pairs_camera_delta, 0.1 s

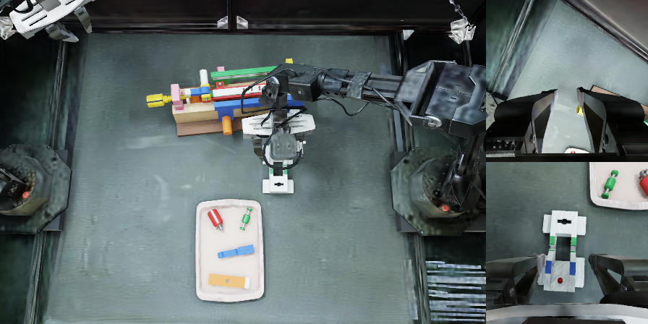R 76 -13 971, 2 70 72, -100 5 -2, 53. L -321 -254 839, 6 14 99, 86 -51 2, 22. Camera 993, 1 -25 -97

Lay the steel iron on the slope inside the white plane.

R: position x=-27 y=+13 z=-29 rotation rx=+3.6 ry=-6.3 rz=-9.2 grip=+1 | L: position x=+1 y=+2 z=+12 rotation rx=-1.2 ry=-0.9 rz=+0.7 grip=-1
